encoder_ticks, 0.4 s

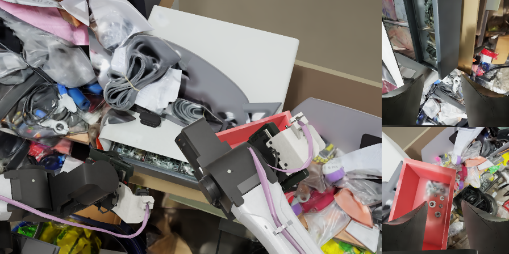R joints 51 87 87 -84 58 92, 267 -177 1406, 70 -48 -53, -64 -76 -15, 51. L joints -58 62 35 -23 -22 47, 215 133 1257, 63 -30 -71, -75 0 -66, 55. Camera -65 -126 2197, 40 13 -91, 30 -95 0
2633,3032,3042,1088,2707,3098,51,1386,2758,2442,1789,1796,2579,55

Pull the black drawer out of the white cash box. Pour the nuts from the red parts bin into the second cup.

2639,3092,3014,1041,2717,3259,45,1412,2839,2440,1873,1813,2599,55
